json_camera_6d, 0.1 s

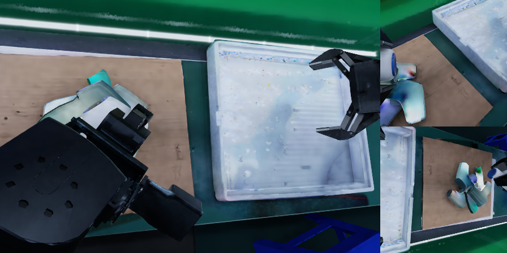R 201 -46 611, -85 12 52, -5 -99 15, 106. L -89 5 537, 7 -21 98, -60 77 21, 48. Camera 697, 34 -20 -92
{"right": {"position": [0.201, -0.046, 0.611], "rotation": [-0.532, -0.098, -0.841, -0.052, -0.988, 0.149], "gripper": 0.106}, "left": {"position": [-0.089, 0.005, 0.537], "rotation": [0.796, 0.601, 0.074, -0.602, 0.771, 0.207], "gripper": 0.048}}

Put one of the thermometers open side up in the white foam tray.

{"right": {"position": [0.178, -0.038, 0.596], "rotation": [-0.430, -0.090, -0.899, 0.030, -0.996, 0.085], "gripper": 0.093}, "left": {"position": [-0.081, -0.011, 0.539], "rotation": [0.861, 0.509, -0.024, -0.499, 0.852, 0.156], "gripper": 0.005}}
